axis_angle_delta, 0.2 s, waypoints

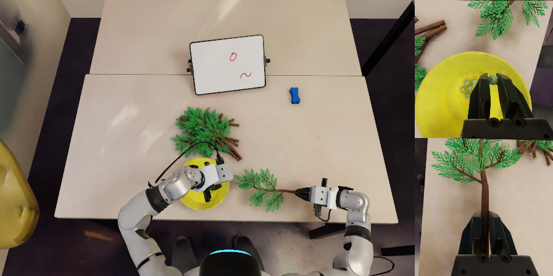R 283 -228 71, 26 79 -56, 96 -13 25, 9. L 297 27 105, 16 -49 -86, -96 -27 -3, 11. Camera 59 41 1008, 40 3 -92, 3 -100 -1

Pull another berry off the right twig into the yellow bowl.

right position: 0.0 0.0 0.0; rotation: -0.68 0.72 -0.13 0.1; gripper: 0.0
left position: 0.7 2.2 -0.6; rotation: -0.21 0.66 0.72 2.4; gripper: 0.8
